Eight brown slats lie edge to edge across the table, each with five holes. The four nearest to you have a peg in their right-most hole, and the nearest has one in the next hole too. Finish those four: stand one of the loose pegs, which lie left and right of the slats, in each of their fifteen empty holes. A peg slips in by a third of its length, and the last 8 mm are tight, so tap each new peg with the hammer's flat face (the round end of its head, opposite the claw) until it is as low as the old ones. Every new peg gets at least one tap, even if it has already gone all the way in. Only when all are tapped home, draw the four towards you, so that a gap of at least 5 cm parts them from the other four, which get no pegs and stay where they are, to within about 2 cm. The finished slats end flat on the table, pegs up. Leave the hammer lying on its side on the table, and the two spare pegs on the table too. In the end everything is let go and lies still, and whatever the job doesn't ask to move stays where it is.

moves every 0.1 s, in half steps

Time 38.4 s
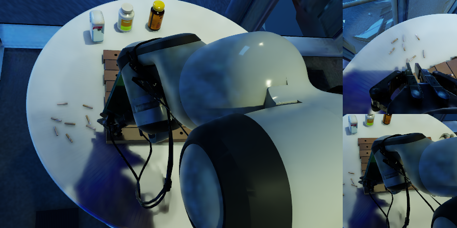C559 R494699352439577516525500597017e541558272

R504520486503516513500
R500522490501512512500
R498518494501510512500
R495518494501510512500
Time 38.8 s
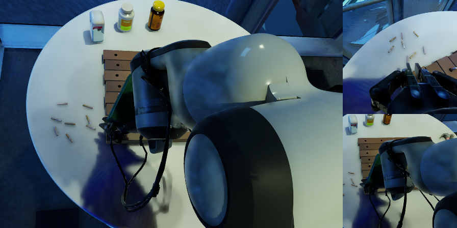C559 R496702351436574521531500595017e543559274

R495512494502508509500
R495512494502506509500
R493510495502504509500
R493508495501504507500
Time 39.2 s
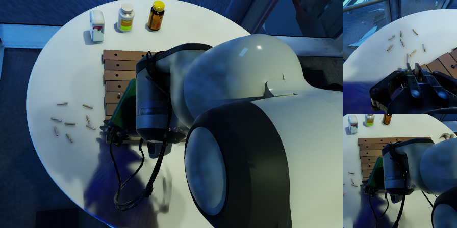C559 R496705351436573524534499594017e543560275

R492506496499504508500
R490504497499502508500
R489500499501502507500
R489496499501502507500
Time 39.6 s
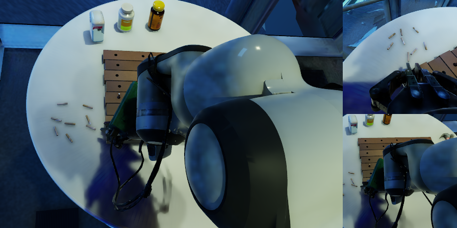C559 R497707350436573524534500594017e543561276

R487494500501502507500
R488494501501502507500
R490494500501502507500
R493496501
